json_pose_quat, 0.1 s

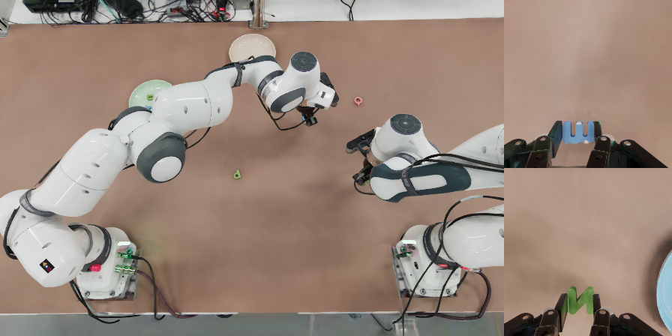R 222 -351 65, -9 -5 -99, 48 -87 0, 28. L 465 -166 61, 8 -21 -97, -94 -34 0, 35. Camera -89 30 1057, 34 1 -94, -1 -100 -1
{"right": {"position": [0.222, -0.351, 0.065], "rotation": [0.014, 0.967, 0.250, -0.048], "gripper": 0.028}, "left": {"position": [0.465, -0.166, 0.061], "rotation": [0.065, 0.812, -0.572, 0.093], "gripper": 0.035}}

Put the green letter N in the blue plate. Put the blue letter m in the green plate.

{"right": {"position": [0.222, -0.350, 0.062], "rotation": [0.012, 0.967, 0.249, -0.052], "gripper": 0.000}, "left": {"position": [0.466, -0.169, 0.062], "rotation": [0.068, 0.812, -0.572, 0.096], "gripper": 0.000}}
